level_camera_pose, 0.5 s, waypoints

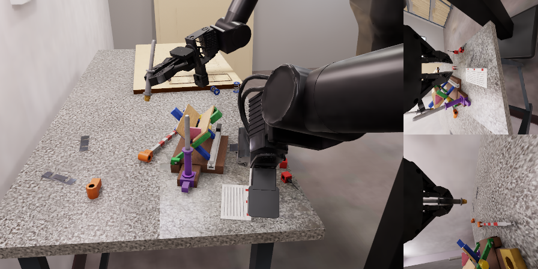R -152 334 945, -70 28 -66, 68 -3 -74, 17. L 113 397 600, 7 71 71, -100 0 9, 25. Camera 499, 0 48 88, 100 0 0
R462584486430528434568497426017 L528599400507571571400500509025

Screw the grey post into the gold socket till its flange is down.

R494596478475546415596501472000 L528599400507571571400500509026
